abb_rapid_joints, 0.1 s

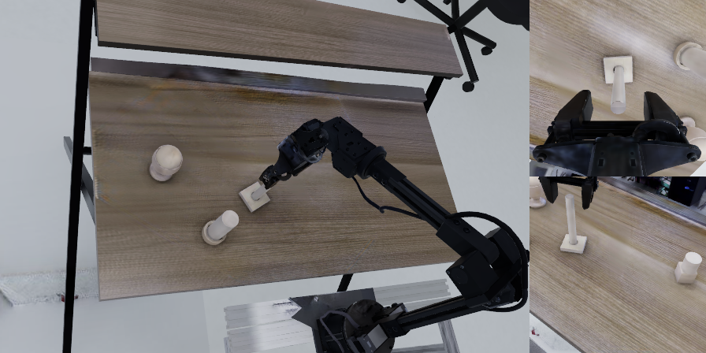R joints 22 4 21 1 65 -1, 272 112 117, 1 0 -100, -37 93 0, 51. Camera 15 501 779, 32 -45 -83, -19 -89 41
MoveAbsJ [22.2,3.8,20.7,0.8,64.9,-0.7], vmax, fine, tool0;
g_MoveTo 51.0;

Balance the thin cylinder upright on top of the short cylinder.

MoveAbsJ [22.2,5.2,22.0,0.9,62.6,-0.1], vmax, fine, tool0;
g_MoveTo 51.7;
